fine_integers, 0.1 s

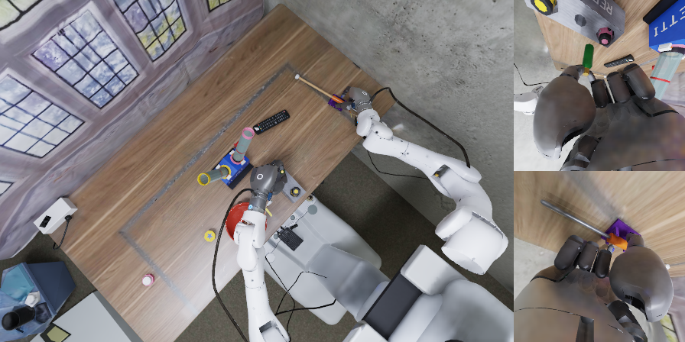R 463 -546 24, 30 7 -95, -13 99 3, 35, tips -50 -138 237, -46 -184 236, -17 -140 135, 2 -140 134, 18 -144 125. L 433 -112 161, -18 -51 -84, 90 -43 7, 8, tips -54 155 223, -54 173 223, -28 144 137, -6 147 132, 11 152 128. Camera 395 82 1123, 11 -13 -98, -74 -68 0
46335,-54626,2444,-1788,28271,761,3537,-4994,-13802,23663,-4617,-18387,23621,-1667,-13996,13541,227,-14031,13438,1793,-14445,12487,43347,-11170,16119,23163,14245,-6122,829,-5404,15529,22347,-5440,17261,22326,-2750,14371,13660,-610,14745,13223,1115,15192,12785

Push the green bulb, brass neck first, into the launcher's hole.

45504,-54690,4917,-1834,28267,807,3927,-4981,-13827,23658,-4607,-18359,23614,-1667,-13996,13541,229,-14026,13446,1791,-14449,12484,45012,-10696,16640,21488,13970,-7357,0,-5408,15524,22350,-5427,17223,22308,-2750,14371,13659,-610,14745,13223,1118,15184,12795
